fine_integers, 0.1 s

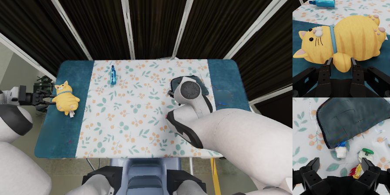R 510 -187 105, 27 -11 -96, -34 -94 1, 85. L 480 603 54, 24 -75 -62, -96 -30 -1, 34. Camera 217 -5 854, 36 2 -93, 5 -100 0
50983,-18688,10504,30053,-5281,4426,8487,48045,60298,5402,19617,-14531,9609,3414

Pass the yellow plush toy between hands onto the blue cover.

50985,-18700,10497,30055,-5279,4444,8149,48082,60298,5430,19634,-14498,9629,651
